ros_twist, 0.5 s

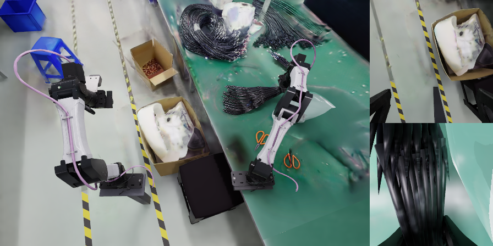R 491 -563 82, 23 -19 -96, -97 -13 -20, 28. L 269 358 308, 44 1 -90, 3 -100 0, 90. Camera -195 13 990, 47 -1 -88, -2 -100 0

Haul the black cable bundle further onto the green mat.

right_twist: {linear: {x: 0.032, y: -0.030, z: -0.046}, angular: {x: -0.06, y: -0.09, z: -0.02}}
right_gripper: {position: 0.000}
left_twist: {linear: {x: 0.000, y: 0.000, z: 0.000}, angular: {x: 0.00, y: 0.00, z: 0.00}}
left_gripper: {position: 0.090}
